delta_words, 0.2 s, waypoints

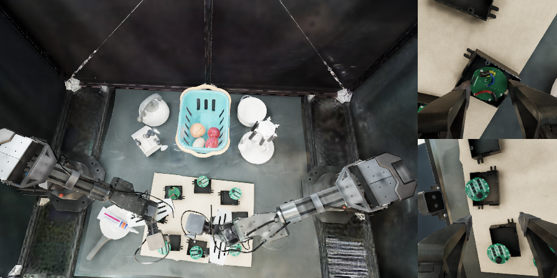R 7 846 -27, -40 91 -14, 19 24 95, 54. L -176 923 55, 1 100 -5, -94 -1 -34, 41. Camera 959, 1 94 34, 100 -1 0

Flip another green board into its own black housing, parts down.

R right 0 tipaway 0 open 1 L right 0 tipaway 0 close 11
